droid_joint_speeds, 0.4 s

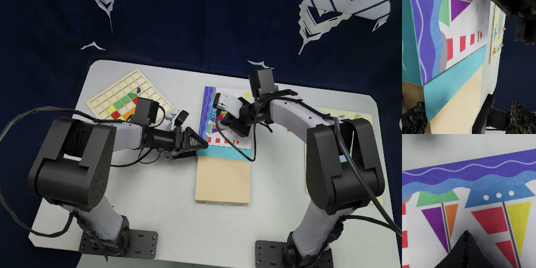R joints 17 111 68 -28 -31 -55, 365 -31 48, 13 57 -81, 97 -23 0, 0. L joints -7 102 39 -7 65 -22, 268 40 65, 3 -92 -40, 0 -40 92, 70. Camera -13 22 793, 41 2 -91, 8 -100 1

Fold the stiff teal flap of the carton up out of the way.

[0.00, 0.00, 0.00, 0.00, 0.00, 0.00, 1.00, -0.02, -0.07, 0.00, 0.01, 0.02, -0.06, 0.26]
